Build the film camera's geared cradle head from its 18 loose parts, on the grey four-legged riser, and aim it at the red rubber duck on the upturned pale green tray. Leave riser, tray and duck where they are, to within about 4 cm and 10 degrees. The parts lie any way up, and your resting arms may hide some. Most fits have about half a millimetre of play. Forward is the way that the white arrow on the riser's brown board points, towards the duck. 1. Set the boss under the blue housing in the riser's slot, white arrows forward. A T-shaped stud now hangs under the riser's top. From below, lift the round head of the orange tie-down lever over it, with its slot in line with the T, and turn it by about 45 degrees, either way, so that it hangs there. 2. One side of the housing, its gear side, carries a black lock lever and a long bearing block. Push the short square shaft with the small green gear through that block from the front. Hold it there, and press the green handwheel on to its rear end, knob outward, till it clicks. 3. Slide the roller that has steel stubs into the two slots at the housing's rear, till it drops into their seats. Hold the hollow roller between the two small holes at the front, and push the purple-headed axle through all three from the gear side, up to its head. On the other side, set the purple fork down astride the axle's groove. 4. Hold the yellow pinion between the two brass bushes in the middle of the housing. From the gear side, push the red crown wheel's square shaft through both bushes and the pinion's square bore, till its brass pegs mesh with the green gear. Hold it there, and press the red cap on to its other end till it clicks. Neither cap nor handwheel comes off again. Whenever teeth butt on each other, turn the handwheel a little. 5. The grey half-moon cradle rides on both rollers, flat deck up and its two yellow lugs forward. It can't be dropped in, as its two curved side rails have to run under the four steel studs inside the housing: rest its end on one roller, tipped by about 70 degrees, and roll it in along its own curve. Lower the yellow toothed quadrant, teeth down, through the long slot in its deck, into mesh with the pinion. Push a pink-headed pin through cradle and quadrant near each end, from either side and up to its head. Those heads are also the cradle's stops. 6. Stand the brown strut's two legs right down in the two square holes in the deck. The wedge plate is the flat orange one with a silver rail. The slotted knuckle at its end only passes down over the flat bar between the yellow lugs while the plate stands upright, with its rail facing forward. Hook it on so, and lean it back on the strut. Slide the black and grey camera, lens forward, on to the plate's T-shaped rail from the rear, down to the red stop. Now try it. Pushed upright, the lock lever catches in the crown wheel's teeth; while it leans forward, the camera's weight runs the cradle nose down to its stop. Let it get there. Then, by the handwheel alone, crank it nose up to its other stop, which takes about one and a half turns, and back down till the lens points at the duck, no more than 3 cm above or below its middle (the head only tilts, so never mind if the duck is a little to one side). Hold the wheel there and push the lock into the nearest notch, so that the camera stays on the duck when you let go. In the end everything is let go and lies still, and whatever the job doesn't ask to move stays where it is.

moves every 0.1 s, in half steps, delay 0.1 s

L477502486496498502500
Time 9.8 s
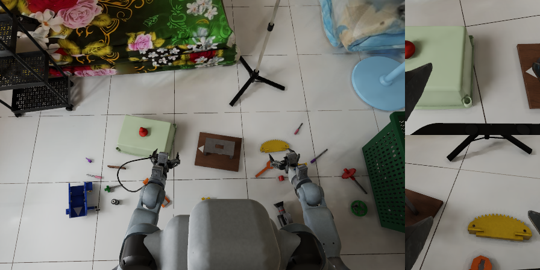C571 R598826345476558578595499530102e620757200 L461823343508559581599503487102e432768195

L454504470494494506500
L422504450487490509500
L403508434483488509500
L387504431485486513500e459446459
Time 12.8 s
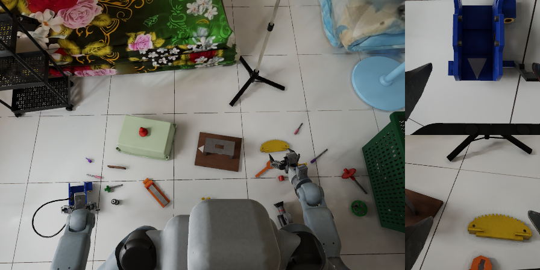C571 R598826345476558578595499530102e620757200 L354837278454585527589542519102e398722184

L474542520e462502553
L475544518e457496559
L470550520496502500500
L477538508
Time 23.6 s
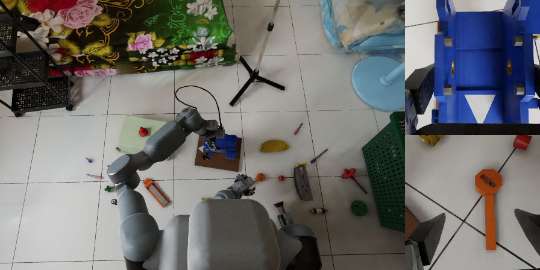C571 R568863312551574543564501423078e582780213 L527833356550586494487501401084e430754296

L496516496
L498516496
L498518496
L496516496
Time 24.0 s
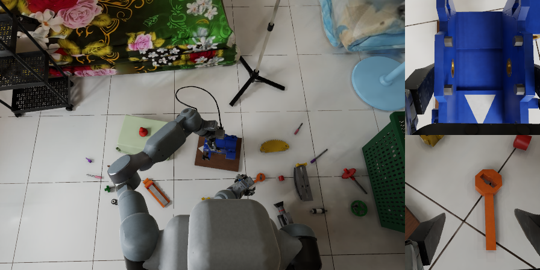C571 R568863312551574543564501423078e582780213 L527835356550586494487501401084e430754296

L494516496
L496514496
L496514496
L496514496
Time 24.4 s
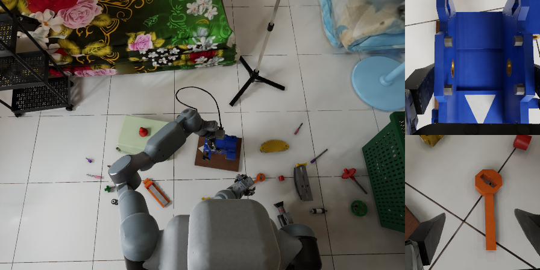C571 R568863312551574543564501423078e582780213 L527836355550586494487501401084e431755296

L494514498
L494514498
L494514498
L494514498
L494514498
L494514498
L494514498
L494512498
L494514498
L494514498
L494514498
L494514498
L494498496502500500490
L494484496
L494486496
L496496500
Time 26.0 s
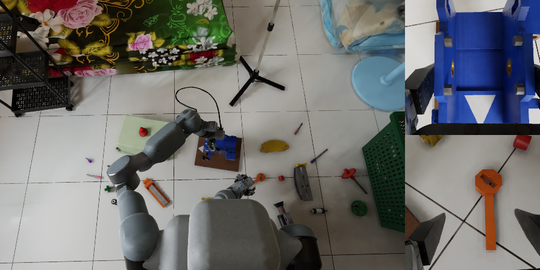C571 R568863312551574543564501423078e582780213 L527834355550586495487501401084e430754295

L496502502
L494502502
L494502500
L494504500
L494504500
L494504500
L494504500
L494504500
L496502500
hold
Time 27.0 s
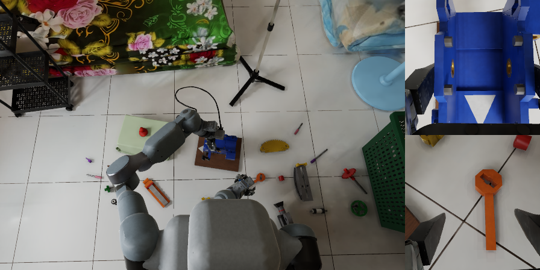C571 R568863312551574543564501423078e582780213 L527834355550586495487502401084e429754295

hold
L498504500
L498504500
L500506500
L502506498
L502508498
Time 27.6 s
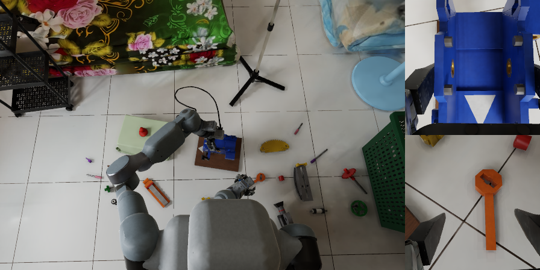C571 R568863312551574543564501423078e582780213 L526834355550586495487502401084e429754295

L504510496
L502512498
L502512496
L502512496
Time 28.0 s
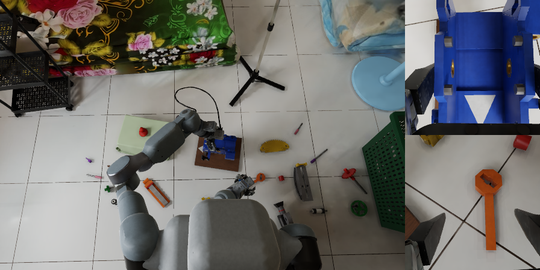C571 R568863312551574543564501423078e582780213 L526836355550586495487502401084e430755295

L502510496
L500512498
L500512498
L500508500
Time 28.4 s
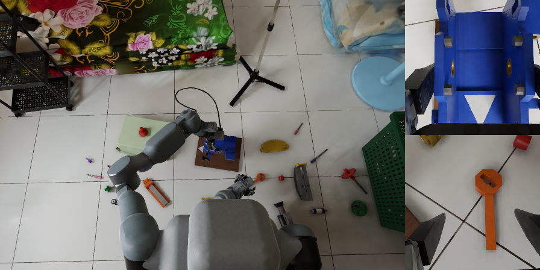C571 R568863312551574543564501423078e582780213 L527837355551586494487501401084e430755295

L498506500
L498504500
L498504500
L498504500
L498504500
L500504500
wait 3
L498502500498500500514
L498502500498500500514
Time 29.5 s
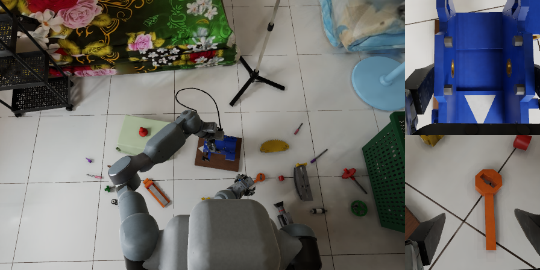C571 R568863312551574543564501423078e582780213 L527838355550586494486501401086e430755295

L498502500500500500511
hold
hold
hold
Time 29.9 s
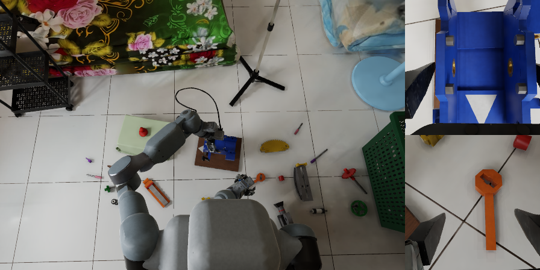C571 R568863312551574543564501423078e582780213 L527838355551586494487501401096e430755295

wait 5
R510518499495502508460 L498496500
R520536498489506513460 L496494500
R534542499487508517464 L490484501
R532542502489508517482 L488478503
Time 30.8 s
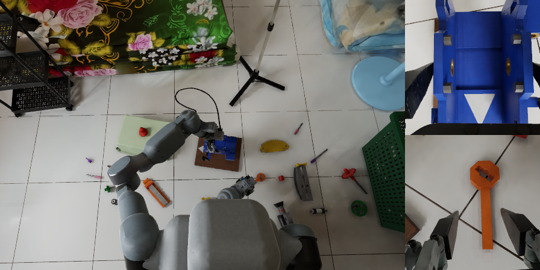C571 R570869311545582536561501421039e584780214 L525837354550586494486501401096e429755295

R528526502493504510493 L494480506
R518518505e525500520 L492476505
R511518507e524502522 L488472503
R511516509 L485470507
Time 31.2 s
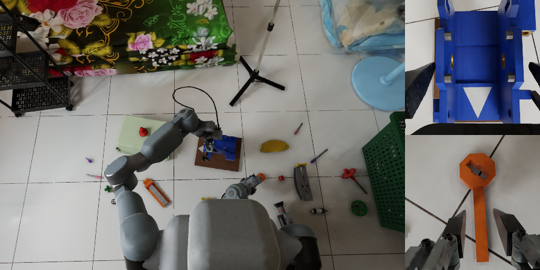C571 R574874311542585533560501420032e587780216 L523833355550586494486501401096e427754295

R506514504500500500500 L492476505
R506512502 L492480505
R506510504 L494482504
R506510504e515500517 L494484506
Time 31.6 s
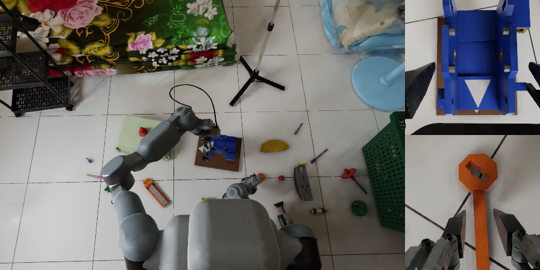C571 R576876312542585533560501420032e589780218 L521829355550586494486501401096e425752295

R506510504e519500519 L494484504
R506508504 L496488504
R504508504 L500494504
R502506502500500502467 L502496502
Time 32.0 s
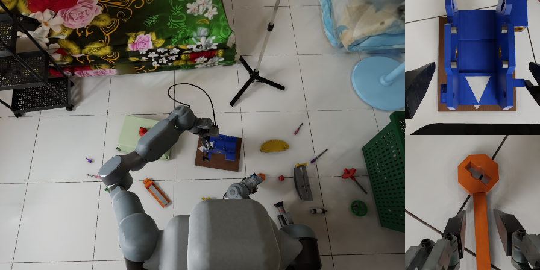C571 R576878313542585533560501420032e591780220 L520827355550586494486501401096e424751295

R502504502500502500467 L502496502
R502502500498502500479 L502496502
R500502500500500500487 L502496502
R500502500500500500487 L502496502
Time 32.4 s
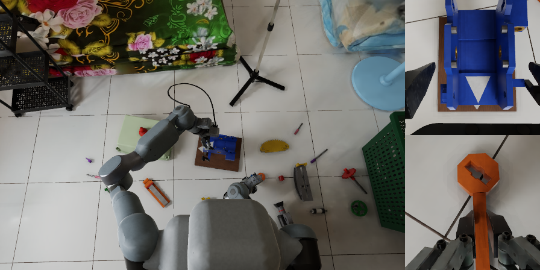C571 R577878313542585532560501420014e591781221 L520827356550586494486501401096e423751294

R500502498500500500487
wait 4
R500482498 L496490496512500497500
R500464498 L491480489525500494500
R485426517505496508490 L480468474543498491464
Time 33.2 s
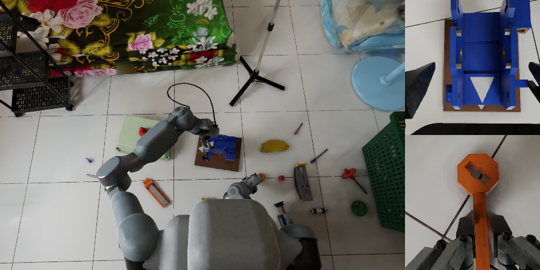C571 R577876312542585532559501420014e592780220 L520825356552586500487508401096e420751291

R472398530511492519490 L481456464559498487464
R452386548518488529490 L482446450564500483474
R439388557521486538490 L486444445564500483492
R433390565525484542490 L482446446566500483500
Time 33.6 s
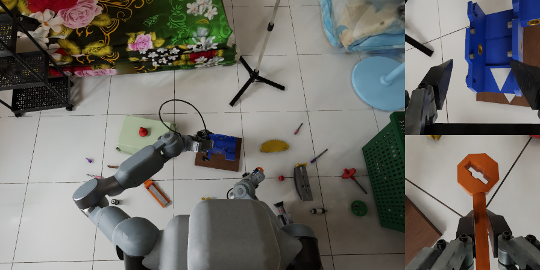C571 R569858319525588540563516424014e598777216 L514816353558572538493551414062e402751270

R435392567527482542490e526482476 L482448444564500483500
R433396567525482542490e521484482 L478454446561498485500
R435398565525484544490 L478458446561498485500
R434398569527482544490 L478468450553500486500
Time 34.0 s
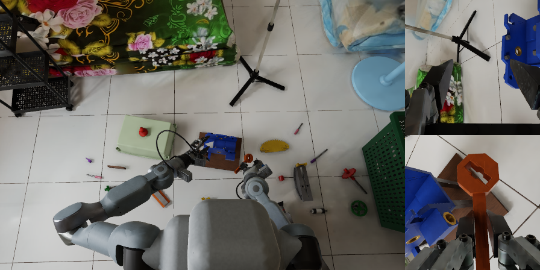C571 R554838332491582556562549439014e605773212 L510803346564536568503587451062e391746250

R435404567527482544490 L475480458545498489500
R434408569527482544490 L478488472535498493500e505512466
R434410573527482544490 L486498479522498496500e508516475
R434414575524482546490 L491500491510498497500
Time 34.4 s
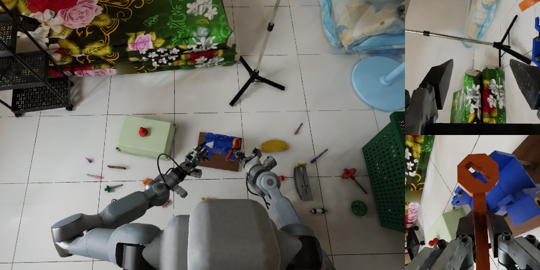C571 R538818345457561566547578459014e608772215 L506796339566507575510598482062e390746242

R432416575524482546490 L496506496
R436430571525484544490 L498504498
R439444563523484540490 L500504498
R456476547514488529490 L500504498
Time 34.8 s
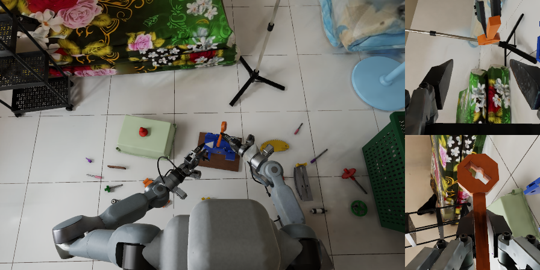C571 R523801359432529567522596480014e607775224 L506796339565504576512598485062e391747240

R469496536510492521490e514500555 L500504498
R484504519505496510490e523494536 L500504498
R496508506 L500504498
R498496502
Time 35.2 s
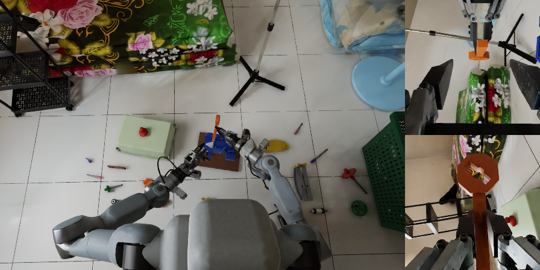C571 R518800364426517565510599487014e607776232 L506797339565504576512598484062e391747240

R498494502
R500496502
R500494504
R500494504
R498496502
R498496502
R500496502
R500496502
R500496502
R500496502
R500496502 L506500506500500500471
R500496502 L513502513500500500471
L524502526500500500480
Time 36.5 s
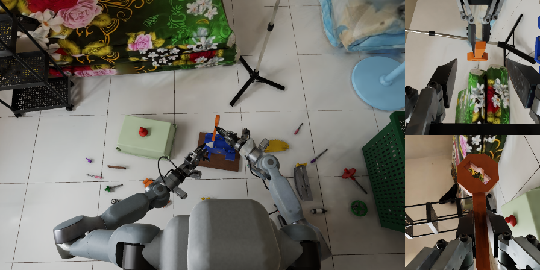C571 R517800364425516565510599487014e607776233 L507797339565505576512598484045e392748241

L528504532502500500494
L524502530
L516504523
L515502519
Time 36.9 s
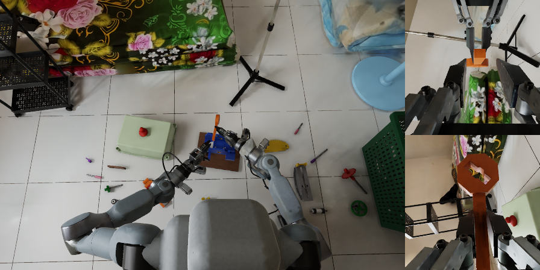C571 R517800365425516565510599487014e607776233 L511798344565504576512598485033e396753243

L513500517
L509500513
L509500511
L509502513
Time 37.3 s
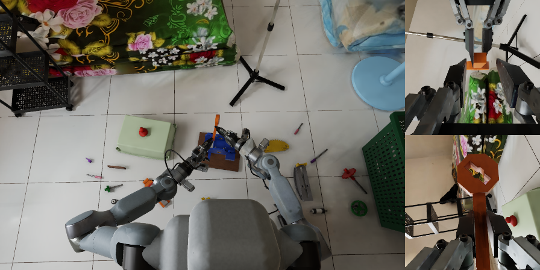C571 R517799365425516565510599487014e607776233 L514798347565504576512598485033e398756245

L509500511
L507500511
L507500509
L504500506500500500468
